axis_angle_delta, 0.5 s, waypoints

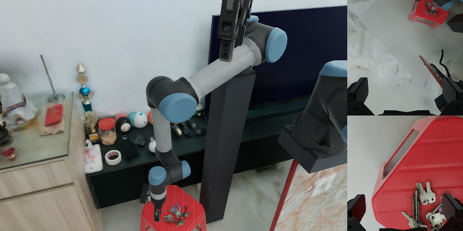R 439 -29 131, 1 0 -100, -37 -93 0, 85. L 334 249 1057, 1 1 -100, -66 -75 -1, 85. Camera 562 623 1212, -24 -77 -59, -96 29 0

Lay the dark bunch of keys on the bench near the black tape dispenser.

right position: -6.3 0.1 -4.4; rotation: 0.02 -0.08 1.00 0.8
